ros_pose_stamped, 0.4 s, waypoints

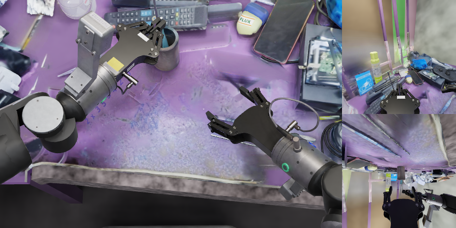R 393 -104 134, 69 52 -50, -60 80 0, 69. L 529 21 179, 75 -63 -17, -64 -77 0, 3. Camera 151 9 851, 30 -1 -95, -1 -100 1
right_pose: {position: {x: 0.3932, y: -0.1037, z: 0.1336}, orientation: {x: -0.272, y: 0.822, z: 0.160, w: 0.475}}
right_gripper: {position: 0.0691}
left_pose: {position: {x: 0.5291, y: 0.0206, z: 0.1793}, orientation: {x: 0.720, y: -0.263, z: 0.604, w: 0.218}}
left_gripper: {position: 0.0030}

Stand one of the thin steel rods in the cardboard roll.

right_pose: {position: {x: 0.3931, y: -0.1038, z: 0.1334}, orientation: {x: -0.272, y: 0.822, z: 0.160, w: 0.475}}
right_gripper: {position: 0.0704}
left_pose: {position: {x: 0.5267, y: 0.0204, z: 0.1628}, orientation: {x: 0.721, y: -0.264, z: 0.602, w: 0.218}}
left_gripper: {position: 0.0000}
